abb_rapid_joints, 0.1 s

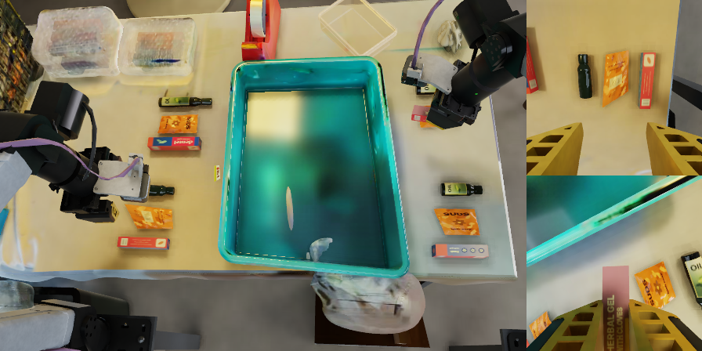R joints 21 119 100 -62 -18 -46, 388 -196 105, 3 35 -94, 93 -34 -10, 14. L joints -7 80 64 -73 9 83, 226 344 135, -1 -16 -99, -100 1 1, 48. Camera -1 0 846, 34 12 -93, 4 -99 -12
T_ROB_R: MoveAbsJ [21.0,118.8,100.3,-62.3,-18.1,-46.4], vmax, fine, tool0;
T_ROB_R: g_MoveTo 13.9;
T_ROB_L: MoveAbsJ [-6.9,80.5,64.2,-73.2,9.5,83.3], vmax, fine, tool0;
T_ROB_L: g_MoveTo 48.2;

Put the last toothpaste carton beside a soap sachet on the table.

T_ROB_R: MoveAbsJ [16.3,115.2,92.5,-57.4,-25.9,-65.5], vmax, fine, tool0;
T_ROB_R: g_MoveTo 11.4;
T_ROB_L: g_MoveTo 49.8;
